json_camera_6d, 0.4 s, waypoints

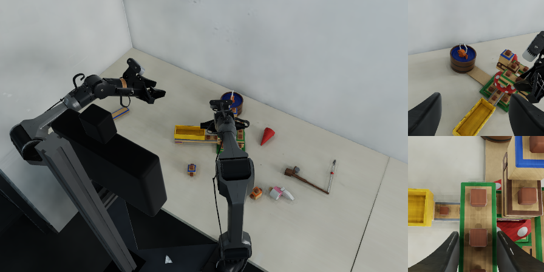R 70 -28 1312, 2 13 99, 100 3 -3, 31. L -164 -165 1172, 73 -6 68, 57 60 -56, 57. Camera 1176, -1 -61 -79
{"right": {"position": [0.070, -0.028, 1.312], "rotation": [0.033, -0.991, 0.127, 0.999, 0.030, -0.028], "gripper": 0.031}, "left": {"position": [-0.164, -0.165, 1.172], "rotation": [0.371, -0.798, -0.475, 0.570, 0.599, -0.562], "gripper": 0.057}}

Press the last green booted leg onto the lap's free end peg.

{"right": {"position": [0.075, -0.028, 1.312], "rotation": [0.028, -0.991, 0.128, 0.999, 0.025, -0.027], "gripper": 0.000}, "left": {"position": [-0.164, -0.165, 1.172], "rotation": [0.371, -0.798, -0.474, 0.570, 0.599, -0.563], "gripper": 0.058}}
